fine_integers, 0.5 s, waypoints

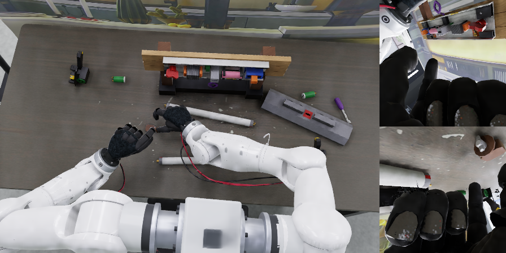R 397 182 53, -20 78 -59, -97 -26 -1, 28, tips 2 -137 203, 4 -169 195, 2 -128 109, 15 -127 98, 24 -125 89. L 302 181 208, 32 -85 -41, 58 -17 79, 17, tips -9 147 188, -3 165 183, -18 123 105, -6 123 92, 0 126 80. Camera -41 48 1253, 34 1 -94, 7 -100 1
39678,18227,5335,-18943,14508,9574,2762,182,-13660,20312,443,-16889,19465,230,-12832,10936,1512,-12720,9792,2433,-12514,8938,30195,18084,20798,18139,8411,-978,1729,-944,14663,18790,-349,16466,18292,-1817,12271,10485,-614,12300,9244,-31,12601,8011

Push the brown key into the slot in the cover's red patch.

39085,20645,1007,-18826,14646,9791,3990,-412,-13161,20520,73,-17456,19730,230,-12832,10936,1508,-12721,9788,2432,-12514,8937,30184,18071,20795,18149,8413,-993,1932,-927,14655,18794,-328,16423,18266,-1818,12271,10484,-603,12297,9256,-31,12601,8010
